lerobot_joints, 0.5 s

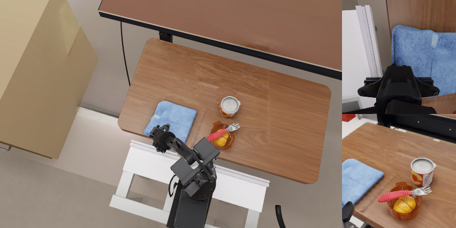R joints 55 2 59 -14 25 -15, 126 144 18, 15 -1 -99, 98 -14 15, 9. Camera -62 73 1024, 27 7 -96, 23 -97 0
{"j1.pos": 54.8, "j2.pos": 1.8, "j3.pos": 59.3, "j4.pos": -14.3, "j5.pos": 25.2, "j6.pos": -15.0, "grip.pos": 15}

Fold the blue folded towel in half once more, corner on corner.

{"j1.pos": 41.3, "j2.pos": 0.0, "j3.pos": 50.4, "j4.pos": 9.9, "j5.pos": 47.2, "j6.pos": -48.9, "grip.pos": 12}
